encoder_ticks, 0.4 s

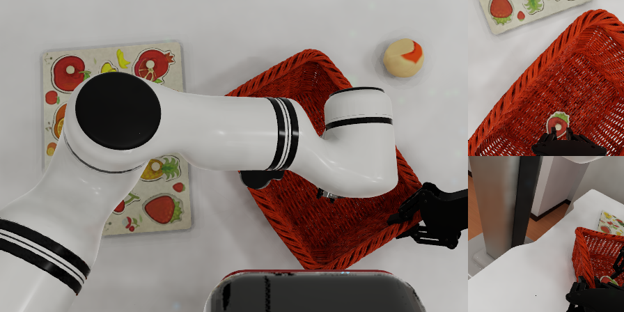R joints 15 76 -125 -72 -65 -73 40, 174 -174 80, -19 72 -67, 81 51 31, 14. L joints -93 -118 -29 -59 -78 65 18, 247 -89 52, -1 -13 -99, 95 -30 3, 20. Camera 139 39 851, 17 2 -99, 1 -100 -2
2221,2909,622,1225,1312,1216,2506,14,986,700,1718,1379,1165,2789,2252,20

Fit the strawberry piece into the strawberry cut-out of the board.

2221,2909,622,1225,1312,1216,2506,10,994,686,1751,1393,1162,2753,2250,20
